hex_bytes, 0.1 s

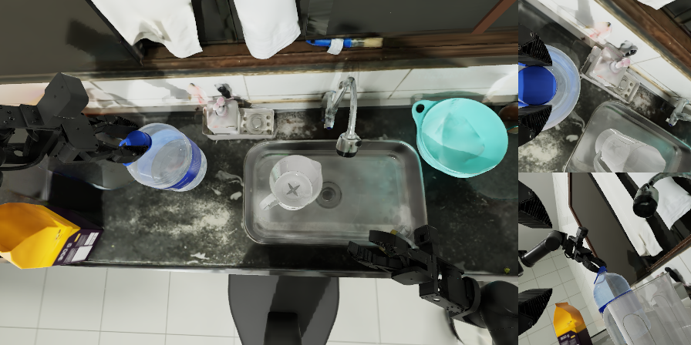R 174 640 -32, -87 -24 43, -40 85 -34, 70. L -317 546 189, 41 88 25, 49 2 -87, 46. Camera 944, -8 98 20, 100 8 0

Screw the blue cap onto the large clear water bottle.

80080080080080080054B7FD8027F87958018D4FCB
